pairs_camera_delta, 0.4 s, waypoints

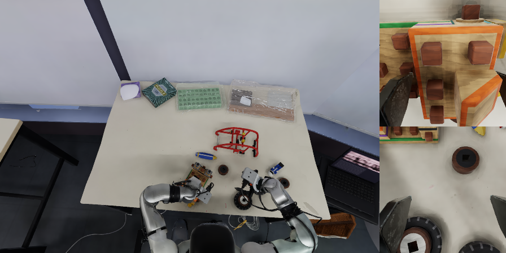R 233 248 909, -57 6 82, 52 -75 42, 80. L 4 305 944, -8 43 90, -52 75 -41, 80. Camera 1021, 0 -48 -88

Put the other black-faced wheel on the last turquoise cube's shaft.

R: position x=-55 y=-44 z=+61 rotation rx=-14.1 ry=+20.9 rz=-7.0 grip=+1 | L: position x=+0 y=+0 z=+0 grip=+1
